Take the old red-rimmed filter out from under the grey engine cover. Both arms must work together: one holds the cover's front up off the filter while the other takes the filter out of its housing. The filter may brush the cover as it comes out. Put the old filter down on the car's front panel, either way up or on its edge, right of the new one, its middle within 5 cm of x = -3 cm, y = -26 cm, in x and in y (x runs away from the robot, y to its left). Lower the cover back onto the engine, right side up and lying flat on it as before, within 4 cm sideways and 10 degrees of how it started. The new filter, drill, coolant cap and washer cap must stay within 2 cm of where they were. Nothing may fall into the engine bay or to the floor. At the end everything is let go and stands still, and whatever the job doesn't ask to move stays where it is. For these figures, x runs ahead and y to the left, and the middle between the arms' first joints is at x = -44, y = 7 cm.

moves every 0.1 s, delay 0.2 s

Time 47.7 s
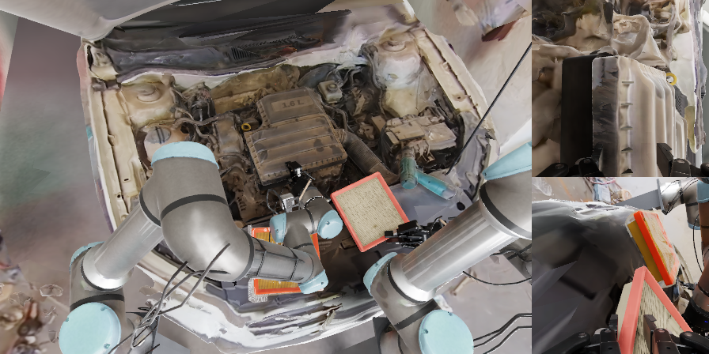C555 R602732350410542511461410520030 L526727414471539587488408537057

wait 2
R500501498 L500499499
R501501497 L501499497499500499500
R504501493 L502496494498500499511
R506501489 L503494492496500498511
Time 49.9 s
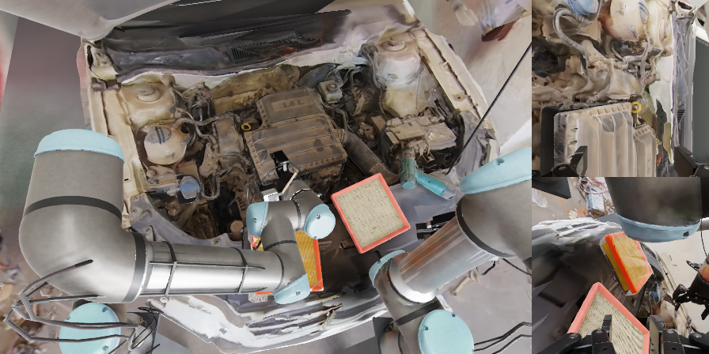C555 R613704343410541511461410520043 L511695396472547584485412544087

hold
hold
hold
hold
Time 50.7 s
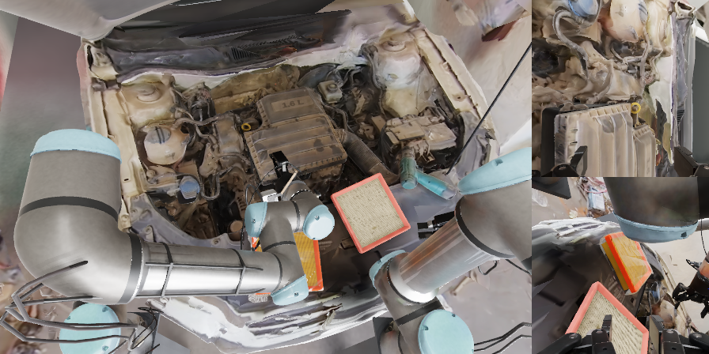C555 R614703343410542511461410520043 L511695395472547584485412544087

hold
hold
hold
hold
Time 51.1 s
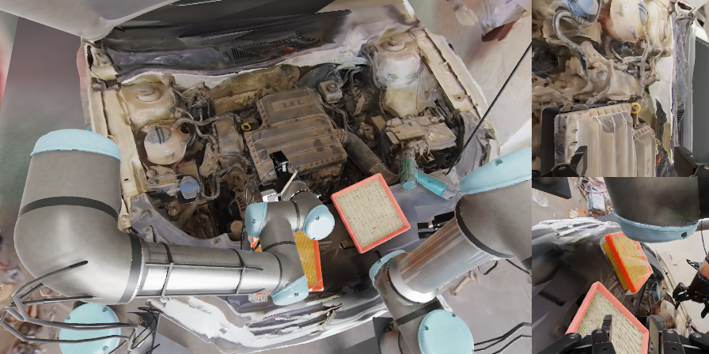C555 R614704343410542511461410520043 L511695395472547584485412544087

hold
hold
hold
hold
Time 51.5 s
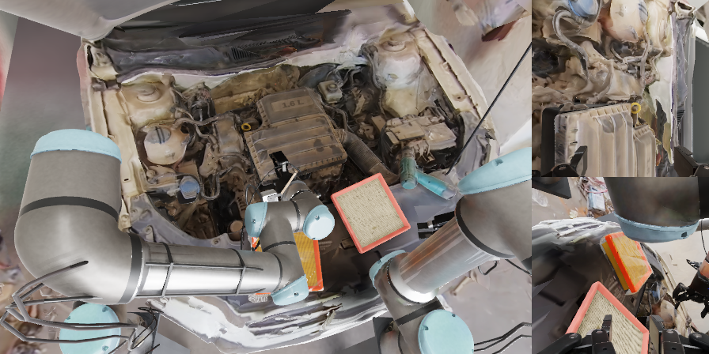C555 R614704343410542511461410520043 L511695395472547584485412544087

done
